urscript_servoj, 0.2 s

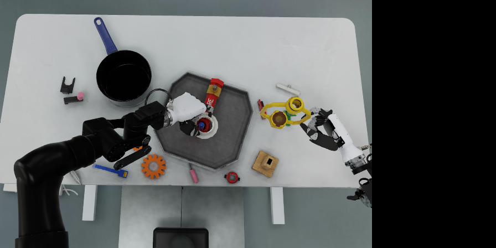R joints 17 -61 35 74 -25 15 37, 407 -312 142, 22 94 26, 97 -23 0, 10, tips -54 122 195, -56 170 188, -64 128 153, -84 130 144, -104 131 134. L joints -82 8 20 -68 57 4 1, 421 -56 33, -38 -60 -70, 83 -56 3, 53, tips 39 115 194, 41 191 192, 56 131 159, 76 134 150, 96 137 141. Camera 181 -6 993, 24 0 -97, 2 -100 0
servoj([0.2885, -1.0712, 0.6120, 1.2885, -0.4353, 0.2629, 0.6512]) # right
rq_move(230) # right
set_thumb([-0.054, 0.122, 0.195]) # right
set_index([-0.056, 0.170, 0.188]) # right
set_middle([-0.064, 0.128, 0.153]) # right
set_ring([-0.084, 0.130, 0.144]) # right
set_little([-0.104, 0.131, 0.134]) # right
servoj([-1.4310, 0.1381, 0.3439, -1.1795, 1.0024, 0.0659, 0.0138]) # left
rq_move(109) # left
set_thumb([0.039, 0.115, 0.194]) # left
set_index([0.041, 0.191, 0.192]) # left
set_middle([0.056, 0.131, 0.159]) # left
set_ring([0.076, 0.134, 0.150]) # left
set_little([0.096, 0.137, 0.141]) # left

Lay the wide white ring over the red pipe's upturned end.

rq_move(255) # right
servoj([-1.4290, 0.1421, 0.3502, -1.1748, 1.0064, 0.0596, 0.0087]) # left
rq_move(232) # left
